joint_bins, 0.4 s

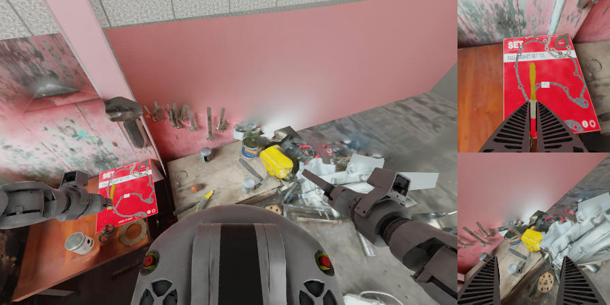R joints -100 13 26 -168 53 -68 -20, 340 -260 343, 77 3 -63, -28 -88 -38, 119. L joints 79 34 -31 -117 -70 74 29, 350 482 162, 40 10 -91, 26 -96 1, 10. Base. Camera 50 25 826, 64 0 -77, 0 -100 0

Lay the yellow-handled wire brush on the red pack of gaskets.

128 128 128 128 128 128 128 253 130 145 150 143 123 98 130 0 128 128 128
